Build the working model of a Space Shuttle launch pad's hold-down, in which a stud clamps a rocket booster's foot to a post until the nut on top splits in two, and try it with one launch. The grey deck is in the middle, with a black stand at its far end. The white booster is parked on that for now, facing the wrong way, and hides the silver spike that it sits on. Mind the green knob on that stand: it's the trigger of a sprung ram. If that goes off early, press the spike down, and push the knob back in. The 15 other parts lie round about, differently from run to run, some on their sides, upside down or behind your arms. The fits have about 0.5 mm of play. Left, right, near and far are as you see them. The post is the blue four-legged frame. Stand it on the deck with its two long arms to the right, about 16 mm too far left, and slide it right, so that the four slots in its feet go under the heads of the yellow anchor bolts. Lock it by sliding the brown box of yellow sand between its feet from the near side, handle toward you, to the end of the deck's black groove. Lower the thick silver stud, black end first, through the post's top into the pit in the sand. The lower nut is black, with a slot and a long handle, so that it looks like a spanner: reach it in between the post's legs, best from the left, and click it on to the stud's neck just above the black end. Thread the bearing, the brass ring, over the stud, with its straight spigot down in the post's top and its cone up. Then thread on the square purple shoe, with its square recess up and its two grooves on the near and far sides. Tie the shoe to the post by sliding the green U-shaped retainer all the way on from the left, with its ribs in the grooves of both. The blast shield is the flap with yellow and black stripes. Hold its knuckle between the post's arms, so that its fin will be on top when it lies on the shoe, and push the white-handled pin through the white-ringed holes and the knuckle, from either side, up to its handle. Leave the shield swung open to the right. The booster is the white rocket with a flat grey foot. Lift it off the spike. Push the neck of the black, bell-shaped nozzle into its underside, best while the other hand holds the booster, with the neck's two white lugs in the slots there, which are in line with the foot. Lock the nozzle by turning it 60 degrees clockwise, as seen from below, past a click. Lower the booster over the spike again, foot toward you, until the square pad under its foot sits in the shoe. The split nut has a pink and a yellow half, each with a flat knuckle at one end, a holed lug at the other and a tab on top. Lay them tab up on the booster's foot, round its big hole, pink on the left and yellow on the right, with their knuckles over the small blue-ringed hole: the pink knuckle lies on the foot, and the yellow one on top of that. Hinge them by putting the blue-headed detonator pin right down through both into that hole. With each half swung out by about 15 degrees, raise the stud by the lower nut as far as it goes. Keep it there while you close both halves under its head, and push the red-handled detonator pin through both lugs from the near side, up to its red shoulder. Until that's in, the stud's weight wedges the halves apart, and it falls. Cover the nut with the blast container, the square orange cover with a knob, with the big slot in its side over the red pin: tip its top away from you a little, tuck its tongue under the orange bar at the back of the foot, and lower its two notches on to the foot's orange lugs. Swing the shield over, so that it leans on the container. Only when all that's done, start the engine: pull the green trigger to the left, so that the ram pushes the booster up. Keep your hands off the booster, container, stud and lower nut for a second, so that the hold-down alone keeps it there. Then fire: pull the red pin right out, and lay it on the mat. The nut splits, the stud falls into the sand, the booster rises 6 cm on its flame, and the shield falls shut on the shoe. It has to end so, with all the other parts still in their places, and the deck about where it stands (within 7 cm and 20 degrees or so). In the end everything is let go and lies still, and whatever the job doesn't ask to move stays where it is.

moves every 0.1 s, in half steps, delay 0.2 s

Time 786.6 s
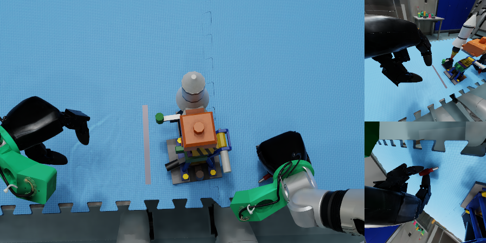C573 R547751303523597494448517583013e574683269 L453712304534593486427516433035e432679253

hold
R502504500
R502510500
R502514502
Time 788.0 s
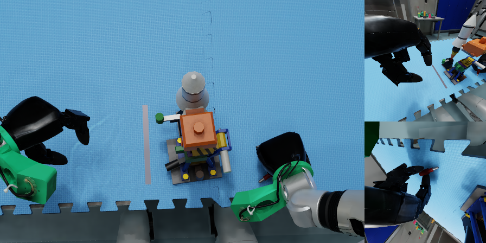C573 R548753304524597496447517583015e573685269 L453712304534593486427516433035e432679253

R500500500500500500508
R500500500500500500507
R500500500500500500506
R500500500500500500505
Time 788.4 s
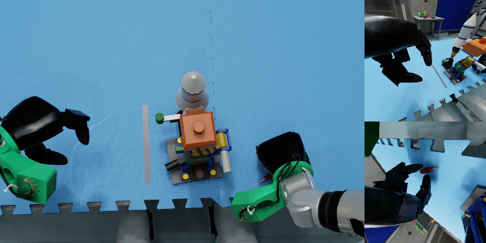C573 R548753304524597496447517583023e573684269 L453712304534593486427516433035e432679253

R500500500500500500505
R500500500500500500505
R500500500500500500505
R500500500500500500505
R500468500498500500505
R500436500498500502505
R506418500497492516505
R502422498492482531505
R498424500489476543505
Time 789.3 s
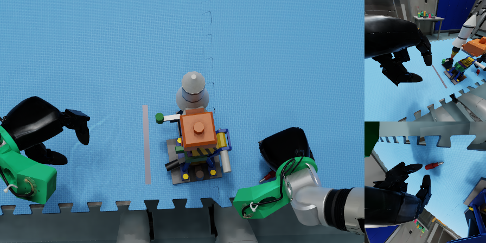C573 R549746304523597496447516583024e576680268 L453712304534593486427516433035e432679253

R488422503488472547505
R494420506491474545505
R497418508491474545505
R501414510493476546500
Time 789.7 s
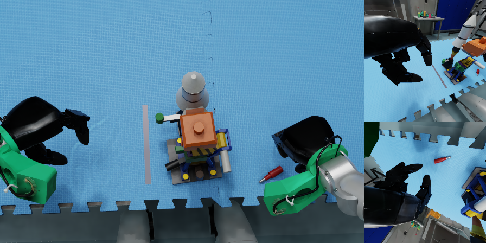C573 R552733305503600493435508576024e582669261 L453712304534593486427516433035e432679253

R507412513493478546500
R507412513495480544500
R509414515497482542500
R503438514500490530500
